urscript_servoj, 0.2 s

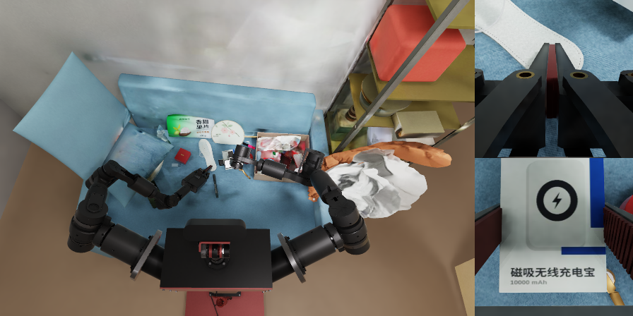R joints -37 84 39 -70 20 71 62, 551 -23 55, 52 10 -85, 22 -98 2, 71. L joints 33 67 24 -87 27 60 -133, 510 94 24, 74 -43 -52, -50 -86 0, 0. Camera -178 -43 1491, 46 -1 -89, 0 -100 2
servoj([-0.6526, 1.4708, 0.6825, -1.2244, 0.3476, 1.2457, 1.0748]) # right
rq_move(42) # right
servoj([0.5754, 1.1650, 0.4243, -1.5195, 0.4734, 1.0518, -2.3269]) # left
rq_move(255) # left

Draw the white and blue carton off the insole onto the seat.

servoj([-0.6589, 1.4347, 0.6781, -1.2899, 0.3619, 1.2756, 1.0870]) # right
rq_move(74) # right
servoj([0.5716, 1.1652, 0.4220, -1.5268, 0.4521, 1.0473, -2.3159]) # left
